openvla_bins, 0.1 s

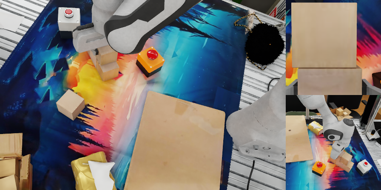R -119 -150 785, -18 47 87, 87 -33 36, 58. Camera 737, 17 -46 -87

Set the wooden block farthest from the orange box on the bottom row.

128 128 128 128 128 128 57
